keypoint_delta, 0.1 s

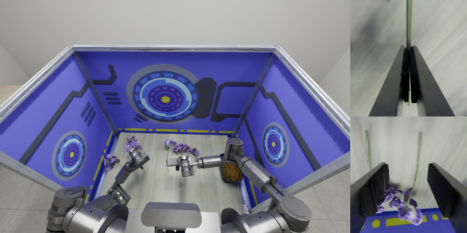R -23 1153 522, -22 93 28, -97 -17 -17, 41. L -295 1213 521, 1 100 5, 78 -4 62, 2. Camera 1312, -1 75 67, 100 2 0

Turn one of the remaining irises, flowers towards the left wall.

R500500500504500501496499499 L511511501495500496507500497
